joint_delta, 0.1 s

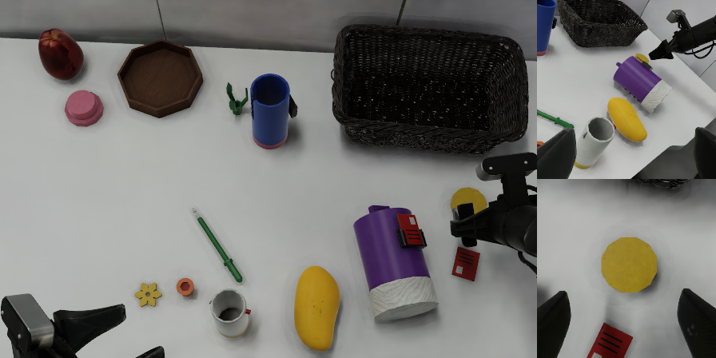R joints -2 98 -48 28 16 -40, 378 -298 84, 49 11 -86, 23 -97 0, 74. L joints -35 23 -14 -39 23 20, 139 138 245, 58 -74 -34, -59 -67 44, 76. Camera 16 -16 951, 41 3 -91, 7 -100 0

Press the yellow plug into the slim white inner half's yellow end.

R497547475551482445499 L376626509442338488494
